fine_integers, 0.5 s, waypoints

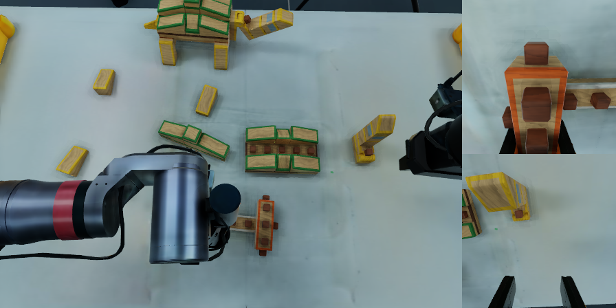R 283 -330 150, 0 1 -100, -9 -100 -1, 47. L 171 58 41, -9 0 -100, -9 -100 0, 31. Camera 154 0 623, 29 0 -96, 2 -100 1
28281,-32966,15038,-31324,1390,-43,4659,17060,5831,4128,31348,-1459,-1404,3125

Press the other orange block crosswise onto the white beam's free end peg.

28288,-32935,15056,-31312,1364,-24,4760,17219,5898,3196,31403,-1243,-1309,0
